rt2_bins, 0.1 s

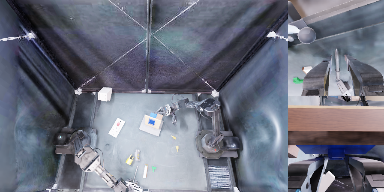R 183 -57 135, -42 91 3, 0 -3 100, 30. L -253 84 13, 29 -8 -95, 27 96 0, 23. Camera -219 18 1251, 44 0 -90, 2 -100 1

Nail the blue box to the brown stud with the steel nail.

0 128 128 128 128 128 128 255 132 128 134 134 138 129 145
